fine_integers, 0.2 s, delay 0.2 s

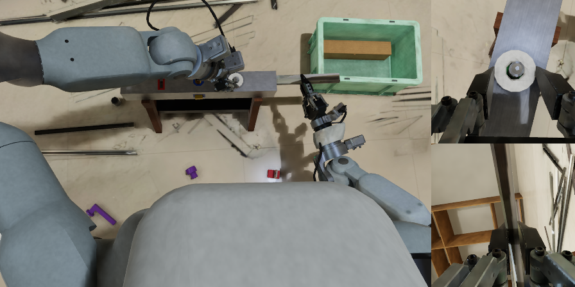R 436 -226 273, 95 33 -1, -4 8 -100, 11. L 426 -32 296, 13 -47 -87, -96 -27 0, 41. Camera 101 26 1196, 16 0 -99, -2 -100 0
43571,-22608,27288,-12999,10202,-8878,1094,42619,-3210,29634,22073,-16814,5741,4118

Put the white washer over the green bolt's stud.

43570,-22610,27282,-13005,10206,-8882,0,42542,-3347,29525,22022,-16845,5748,0
